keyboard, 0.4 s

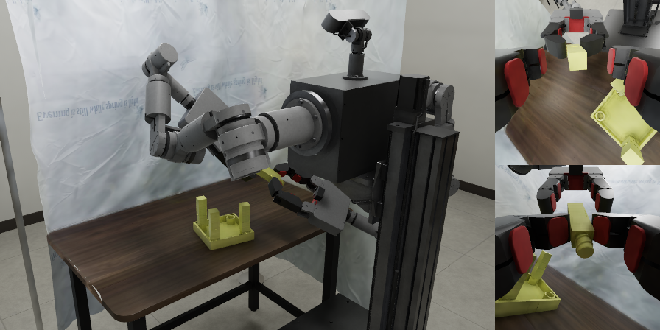R 81 575 1457, -89 -44 13, 33 -42 85, 4. L 24 521 1451, 70 71 8, -36 45 -82, 106. Camera 784, 0 34 94, 100 0 0

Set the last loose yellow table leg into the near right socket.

R> s1 x4 L> d20 f22 w1 k1 e1 l1 x64
